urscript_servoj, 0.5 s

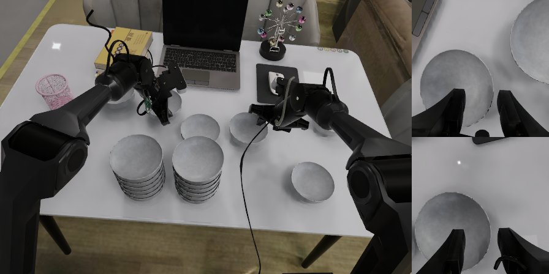R joints 7 113 -83 6 39 18, 457 -210 84, 36 12 -93, -15 -97 -19, 34. L joints -21 134 -114 -7 56 49, 498 87 84, 32 -24 -92, -90 -37 -22, 34. Camera -9 1 691, 56 -5 -83, 2 -100 7
servoj([0.1148, 1.9708, -1.4551, 0.1124, 0.6722, 0.3174]) # right
rq_move(160) # right
servoj([-0.3633, 2.3385, -1.9917, -0.1208, 0.9838, 0.8591]) # left
rq_move(159) # left

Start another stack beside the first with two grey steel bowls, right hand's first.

servoj([0.1091, 1.9549, -1.4604, 0.0931, 0.6888, 0.3287]) # right
rq_move(158) # right
servoj([-0.3663, 2.3283, -1.9999, -0.1463, 1.0292, 0.8544]) # left
rq_move(158) # left
